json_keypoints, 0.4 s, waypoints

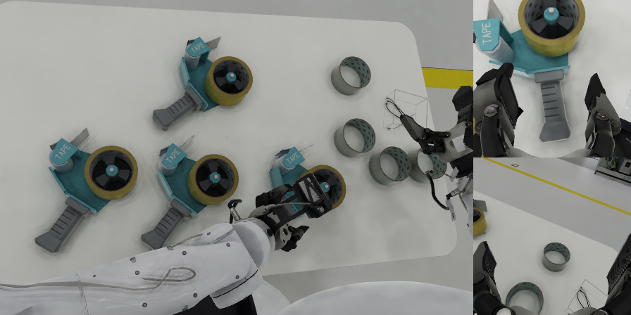R 423 -318 251, 92 39 -6, 39 -90 20, 119. L 250 -99 91, 38 -70 -61, -88 -47 0, 69. Camera 161 205 848, 24 -25 -94, -6 -97 24
{"right": {"points": [312.3, -364.9, 257.6, 395.5, -255.8, 237.1, 449.9, -381.2, 264.5]}, "left": {"points": [204.9, -15.4, 164.5, 210.8, -120.3, 91.2, 289.5, -77.8, 91.4]}}

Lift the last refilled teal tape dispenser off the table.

{"right": {"points": [312.3, -365.0, 257.3, 395.3, -255.3, 237.0, 450.2, -381.7, 264.6]}, "left": {"points": [196.6, -4.5, 95.8, 201.9, -108.7, 21.3, 281.2, -65.6, 21.5]}}
